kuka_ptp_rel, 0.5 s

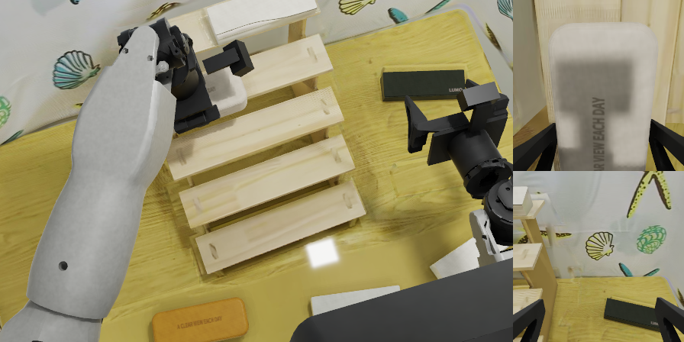R joints 30 -4 -4 126 -4 -25 1, 457 -250 307, 95 0 -32, 1 -100 2, 89. L joints 24 23 -34 -95 -57 39 94, 564 95 256, 9 -16 -98, -99 -10 -8, 75. Camera 162 101 1119, 30 -8 -95, -25 -97 0

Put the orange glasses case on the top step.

L: PTP_REL {A1 -4.54, A2 -0.29, A3 3.32, A4 -11.59, A5 -9.88, A6 15.30, A7 -1.13}
L: GRIP(76.6)
